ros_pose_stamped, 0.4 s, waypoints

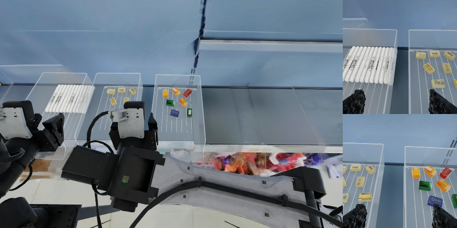R 254 94 191, 93 -1 -36, -1 -100 2, 60. L 246 338 198, 92 6 -38, 5 -100 -4, 59. Camera 57 9 567, 48 0 -87, 1 -100 0
right_pose: {position: {x: 0.2540, y: 0.0944, z: 0.1910}, orientation: {x: 0.825, y: 0.004, z: 0.565, w: 0.011}}
right_gripper: {position: 0.0597}
left_pose: {position: {x: 0.2460, y: 0.3380, z: 0.1981}, orientation: {x: -0.830, y: -0.010, z: -0.557, w: 0.029}}
left_gripper: {position: 0.0591}

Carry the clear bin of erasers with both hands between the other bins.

right_pose: {position: {x: 0.2560, y: 0.0924, z: 0.1930}, orientation: {x: 0.820, y: -0.002, z: 0.572, w: 0.011}}
left_pose: {position: {x: 0.2467, y: 0.3229, z: 0.1939}, orientation: {x: -0.837, y: 0.012, z: -0.547, w: -0.006}}
left_gripper: {position: 0.0595}
